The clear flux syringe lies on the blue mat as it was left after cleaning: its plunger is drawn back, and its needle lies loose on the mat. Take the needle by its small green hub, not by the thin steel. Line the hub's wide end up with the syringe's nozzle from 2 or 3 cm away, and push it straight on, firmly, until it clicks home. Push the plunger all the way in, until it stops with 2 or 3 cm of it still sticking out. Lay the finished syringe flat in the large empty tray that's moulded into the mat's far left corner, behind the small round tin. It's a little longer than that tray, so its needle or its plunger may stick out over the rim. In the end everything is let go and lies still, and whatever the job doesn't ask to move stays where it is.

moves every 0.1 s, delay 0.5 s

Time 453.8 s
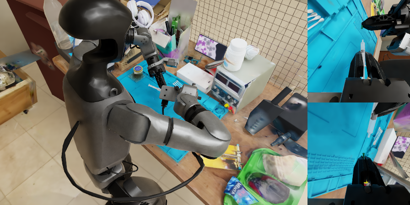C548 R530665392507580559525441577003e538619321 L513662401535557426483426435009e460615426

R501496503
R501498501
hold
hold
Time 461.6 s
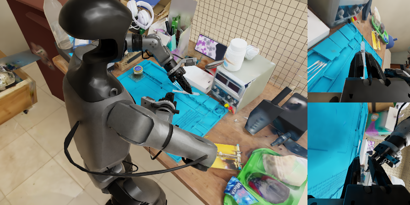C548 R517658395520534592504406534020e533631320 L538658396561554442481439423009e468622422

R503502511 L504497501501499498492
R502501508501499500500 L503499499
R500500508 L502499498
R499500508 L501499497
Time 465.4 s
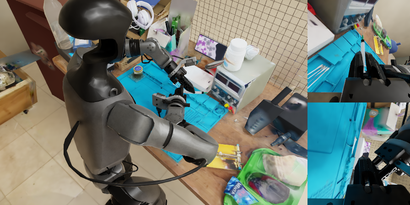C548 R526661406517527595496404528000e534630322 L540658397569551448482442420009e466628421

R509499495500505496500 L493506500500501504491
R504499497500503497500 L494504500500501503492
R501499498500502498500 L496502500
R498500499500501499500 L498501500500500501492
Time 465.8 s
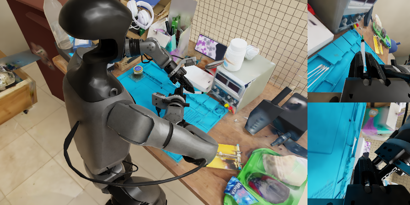C548 R525661405518528594497404529000e533631322 L539658396567551446481442421009e466628421

R496500499500500499500 L498501500e500504498
R496499500501500499500 L500499500
R494500500500499500500 L500498500500500500492
R492501500500498501500 L501497501
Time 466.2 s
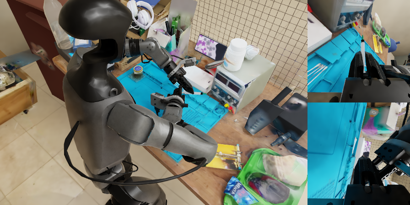C548 R525661405520529594497405530000e533631323 L538658396566552446481441421009e466628421

R492502500 L502497501500500499491
R492501500500497501500 L501498500
R493502500 L501498500
R497502499 L501498500
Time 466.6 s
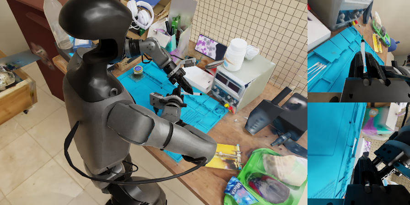C548 R524661405520528594497404529000e533632323 L538658395566552445482441421009e466629420

R497501499 L501498500
R499501499 L501498500
hold
R499502499
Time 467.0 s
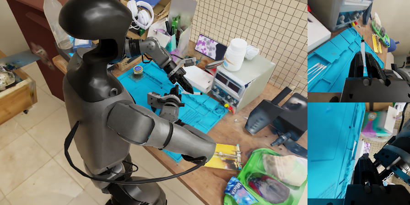C548 R522661405518528594498404529000e533632324 L538657395566552445481441422009e466629420

hold
hold
hold
hold
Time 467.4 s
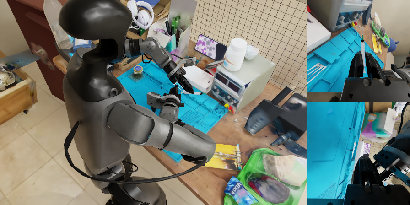C548 R521661405517528594498404529000e533632324 L538657395566551445481441422009e466629420

R496497490
R492495480
R487491470 L496501505503502499492
R484490466 L492502510505503498492
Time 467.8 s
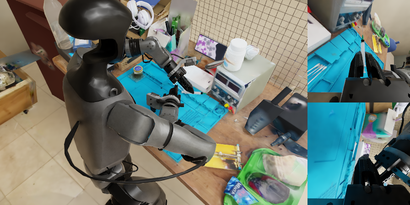C548 R521661405517528594498404529000e533632323 L538657395566551446481441421009e467628420

R486490471 L491503512506503498492
R487492476 L485504519510506497491
R488494478 L479506526513509497492
R491496484 L482506524512507498491
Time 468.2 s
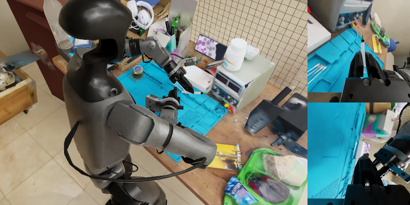C548 R519660399517529594497404529000e533631320 L538657395566551445481441422009e466628421

R495498491 L482505523512508497491
R497500497e496504493 L479505526514509496491
R499502498e496504493 L482506524513507497491
L481507524513508497491
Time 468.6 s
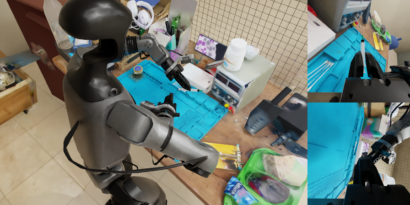C548 R515657390517528595497404529000e533630314 L534657402564554446474450418009e463626423

L477508526513510497492
L479507526512507498491
L479508525513508498491
L476509529514509497492
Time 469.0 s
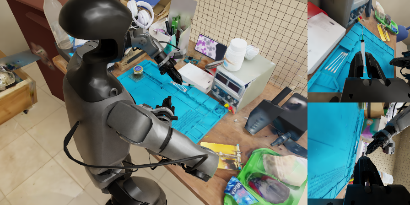C548 R514657387517528594498404529000e532630312 L528657411563559449464464414009e457622425

L479509527512506498491e485502499
L479508527513507498491e486503499
L478505530515508496492
Re496504495 L481502528513507496491
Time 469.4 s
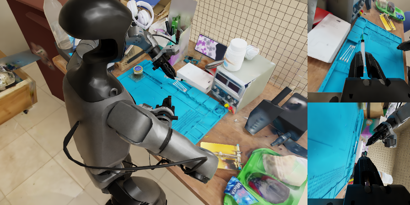C548 R514656388517528594497404529000e532631312 L523657417560562450453476415009e452620426

Re496504495 L479505528513508497491
R500498501 L478506530513508497491
R500498501 L479507527512506498491
L483512524509504499491
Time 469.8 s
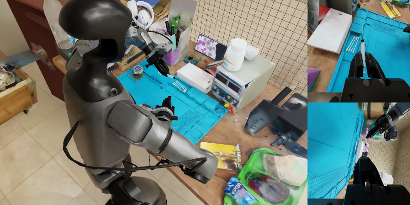C548 R514656388517528594498404529000e531631311 L516659427558567454445491417009e448620426

L487515520507503500492
L489516519506502500491
L491517514504501501491
L493517511
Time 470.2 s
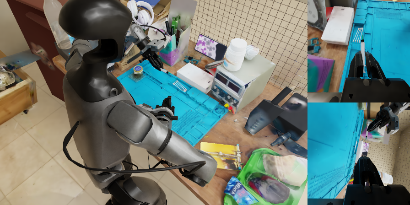C548 R514656388517528595497404529000e531631310 L510660435558570458437505422009e445620426

Re496504496 L494517509
Re496504496 L493513507
L494511506
R502500501 L495509505
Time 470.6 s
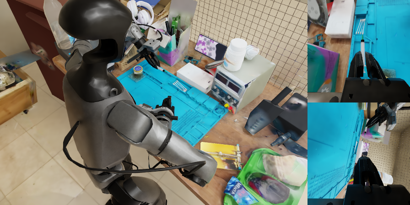C548 R514656388517528594497404529000e531632310 L509663440558571460434511426009e447622425

L495510505
L495510505
L495511506
L495508504
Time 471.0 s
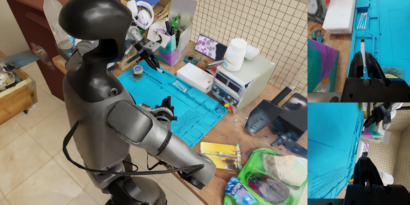C548 R514656388517528595498404529000e530632309 L508667442558571460435511425009e449624425

L494506503
L494504502
L494504502
L494504502
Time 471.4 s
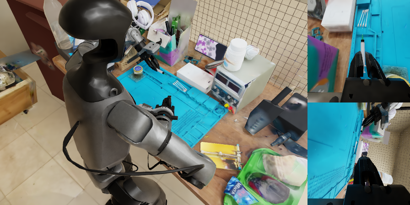C548 R514656388517528595497404529000e530632309 L509669443558571460435512425009e451625424

L494504502
L495504502
L496503501
L497502501
hold
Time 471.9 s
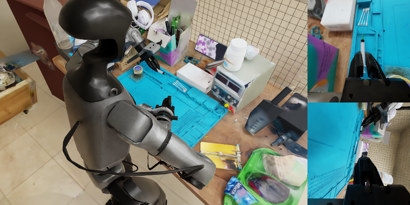C548 R514656388517528594498404529000e530632309 L508670444558571460435511425009e452626424

hold
hold
L499500500499500500515
L500500500500500500515
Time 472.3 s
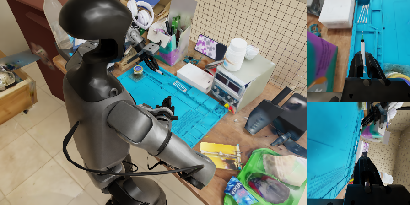C548 R514656388517528594498404529000e530632309 L508670444557572461434511426009e452626424

L499494499500500500512
L499488498
L496480497
L497475495
L496468492
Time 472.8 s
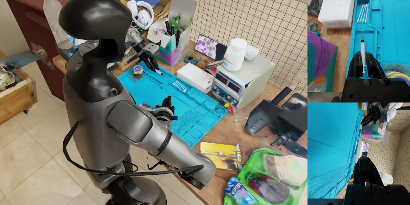C548 R514656388517528594498404529000e530632309 L507671444556573461434511425022e451625424

L497463490
L497467491
L500473490
L502482494
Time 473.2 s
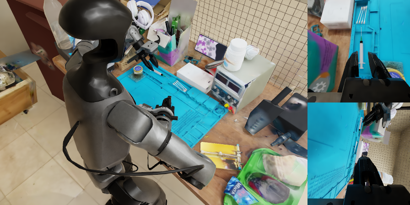C548 R514656388517528594498404529000e530632309 L505666444555574462434511426023e447622425

L503488498
L504493500
L503493502
L503493502
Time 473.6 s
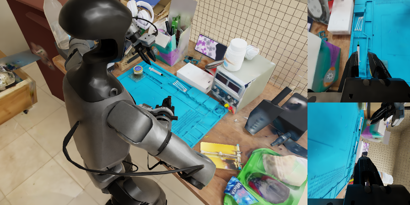C548 R514656388517528594498404529000e530632309 L503656441555574461434510426023e442617425

L503494502
L502495501
L501497501
hold
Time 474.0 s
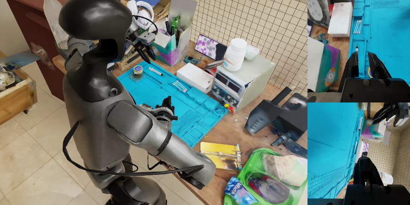C548 R514656388517528594498404529000e530632309 L503655440555574460434509426023e441615425

hold
hold
hold
hold
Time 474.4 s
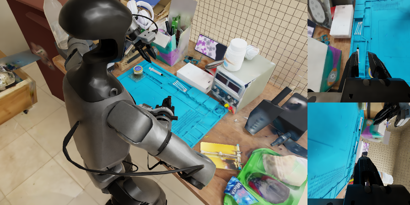C548 R514656388517528594498404529000e530632309 L503653440556573461434510425023e441615425

hold
hold
hold
hold
